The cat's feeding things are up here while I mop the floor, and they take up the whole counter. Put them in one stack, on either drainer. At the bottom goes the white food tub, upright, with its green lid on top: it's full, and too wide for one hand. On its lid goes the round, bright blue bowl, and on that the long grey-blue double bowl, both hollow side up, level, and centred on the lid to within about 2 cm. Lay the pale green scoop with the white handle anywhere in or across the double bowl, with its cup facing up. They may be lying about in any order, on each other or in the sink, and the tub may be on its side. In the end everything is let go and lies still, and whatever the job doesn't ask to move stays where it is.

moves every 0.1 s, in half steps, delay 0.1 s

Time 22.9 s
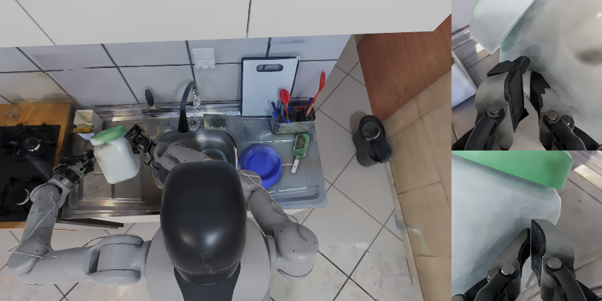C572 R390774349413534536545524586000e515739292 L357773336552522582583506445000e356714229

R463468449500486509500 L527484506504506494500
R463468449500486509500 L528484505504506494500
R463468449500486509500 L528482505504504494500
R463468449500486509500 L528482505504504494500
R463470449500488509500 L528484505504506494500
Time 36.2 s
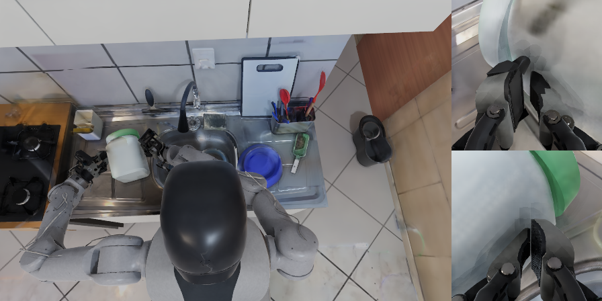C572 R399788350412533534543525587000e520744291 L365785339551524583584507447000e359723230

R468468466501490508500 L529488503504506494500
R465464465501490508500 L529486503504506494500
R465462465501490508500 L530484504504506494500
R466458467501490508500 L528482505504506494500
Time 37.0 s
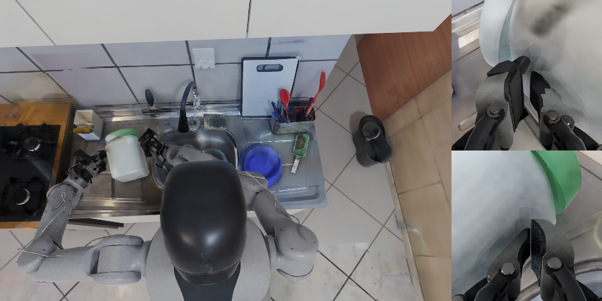C572 R399786350412533534543525587000e521744291 L365783339550523583584507447000e358720230

R469446470501492508500 L526472504502506495500
R470444471501492508500 L527472501504506494500
R470444471502490510500 L527474501502506495500
R471444473502490510500 L527474501502506495500
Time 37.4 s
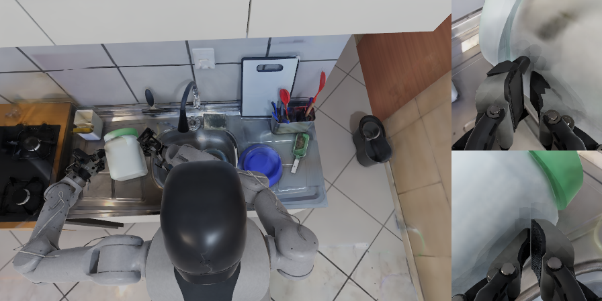C572 R399783349412534534543525587000e522744292 L365780339551524583584507447000e357717230

R471446473501492508500 L527472501502506495500
R470446471503492507500 L527474501502504495500
R471446473504492509500 L527474501502504495500
R473448473502492510500 L529476501502506495500
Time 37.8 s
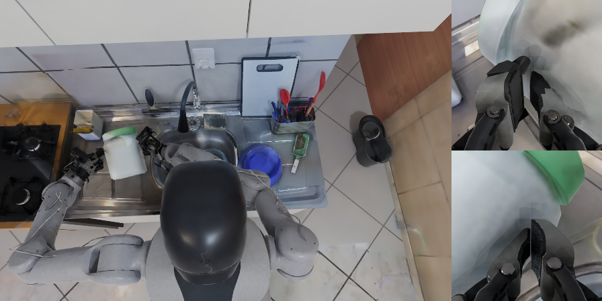C572 R399780349412534534543525587000e523743293 L365776339550523583585507447000e356714230

R473448473501492508500 L527478501502506495500
R473450473501492508500 L527478501502506495500
R471450473502492510500 L527480501502506495500
R471456473501492508500 L527484501504506494500
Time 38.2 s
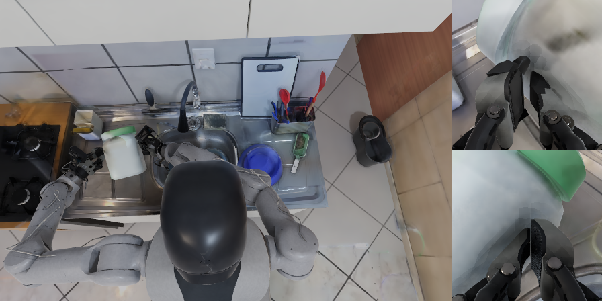C572 R399778349412534534543525587000e524743294 L365774339551524583584506447000e355711230

R473460473503492507500 L527488501504506494500
R472462471503492507500 L527488501502506495500
R469462470502492510500 L525488502502506495500
R469462470502492510500 L525488502502506495500
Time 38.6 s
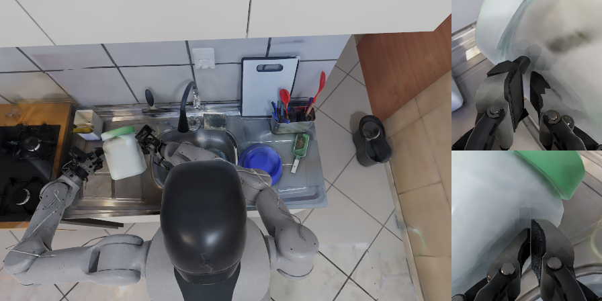C572 R399777350412534534543525587000e524743294 L366774339551523583584507446000e355711230

R470462471501492508500e493490505 L525488502502506495500
R471464469501490508500e493490505 L524490500502504495500
R471464469504490509500 L524490500502504495500
R472464471504490509500 L527490501502506495500
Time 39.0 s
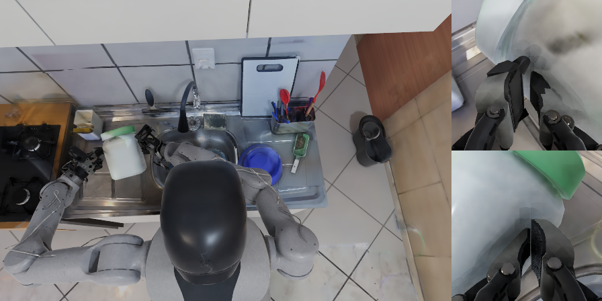C572 R399777350412534534543526587000e524742294 L365774339551524583584506447000e355711230

R472466471503492507500 L527488501502506495500
R472466471503492507500 L527488501504506494500
R472466471503492507500 L527488501502506495500
R471466469501490508500 L525490502502506495500
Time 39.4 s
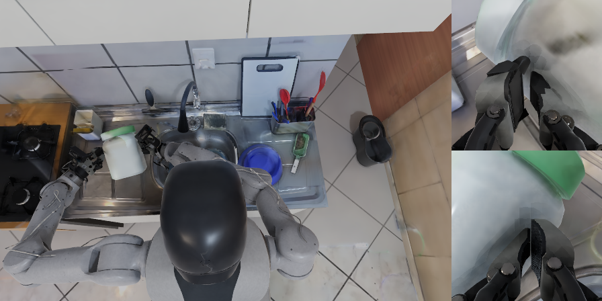C572 R399777350412533534543525587000e524742294 L365774339551523583584507447000e355711230

R474468470501492508500 L526488500502506495500
R476468469501492506500 L525488498502506495500
R479468466502492506500 L526486495502506495500
R480470465502492506500 L525486493502504495500
R482470464501492506500 L526486489502504495500
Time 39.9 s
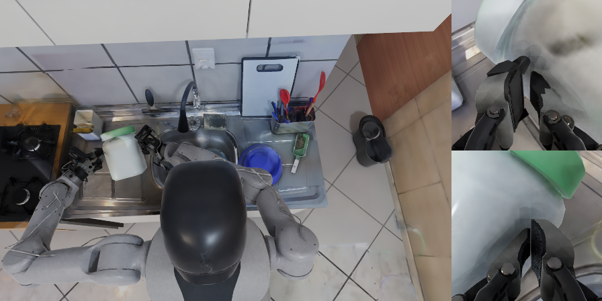C572 R399776349412534534543525587000e525742295 L366773338551524583584506446000e355709230

R483472466501492506500 L525488487503504497500
R487474464501492506500 L525488487501504497500
R489474464502492504500 L526486484500504496500
R490474461502492504500 L524486481500506496500
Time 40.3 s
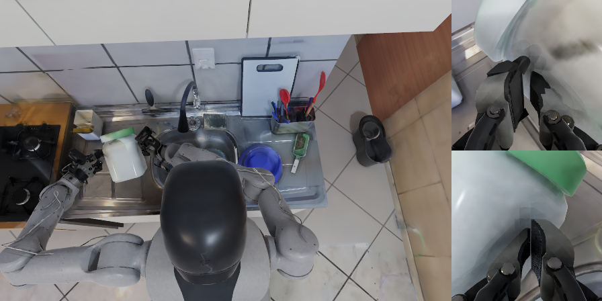C572 R400775347412533533542525587000e527743295 L366772336550523583584507447000e354704230

R490474461502492504500 L524488479500506496500
R491476460500492504500 L524488479
R492478462500492504500 L524488479
R494480461502494504500 L524490479
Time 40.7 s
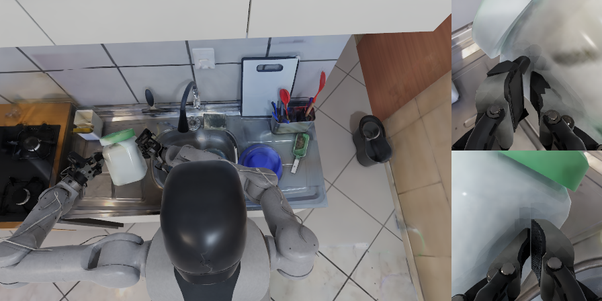C572 R401773343411533531540525588000e530744295 L367770332551523583584507446000e353697232

R494480461502494504500 L524492479501502497500
R494482461502492504500 L521492478
R495484463499492503500 L523492477
R497486462499494503500 L523494477
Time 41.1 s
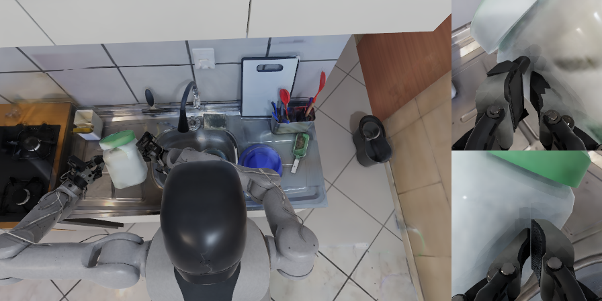C572 R402772339411533530539525589000e533745295 L369769328550523583584507447000e354691235

R497486462502494504500 L521494478
R497488462502494504500 L521496478
R498488464501494502500 L521496478
R498490464499494503500 L521496478
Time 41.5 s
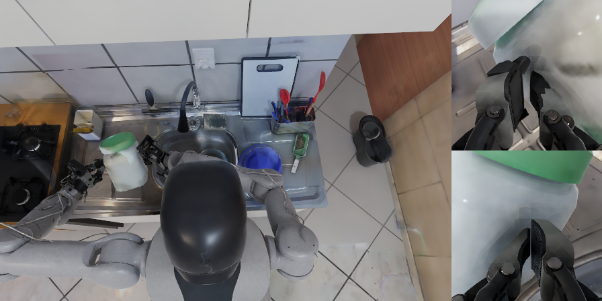C572 R403771335410533529538525589000e536746295 L370769324551523583584507447000e354686238

R499490463499494503500 L521496478
R499492463501494502500 L521498478
R499492463501492502500 L519498479
R498494464501492502500 L518500477
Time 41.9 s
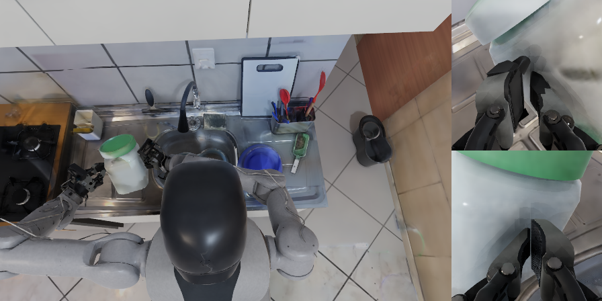C572 R405771331410533528537525590000e538747295 L372768320551522583584507446000e355684239

R498494464501494502500 L518500477
R499494463499494503500 L518500477
R499494463499494503500 L519500479
R499496463501494502500 L519500479
